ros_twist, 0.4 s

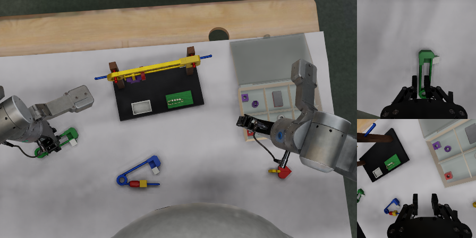R 303 -148 159, 30 32 -90, -36 -84 -41, 24. L 333 276 64, 5 -11 -99, -90 -44 0, 12. Camera 133 11 1190, 19 -2 -98, -8 -100 0

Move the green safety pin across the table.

right_twist: {linear: {x: 0.000, y: 0.000, z: 0.000}, angular: {x: 0.00, y: 0.00, z: 0.00}}
right_gripper: {position: 0.023}
left_twist: {linear: {x: 0.005, y: -0.007, z: -0.041}, angular: {x: 0.00, y: 0.00, z: 0.00}}
left_gripper: {position: 0.011}
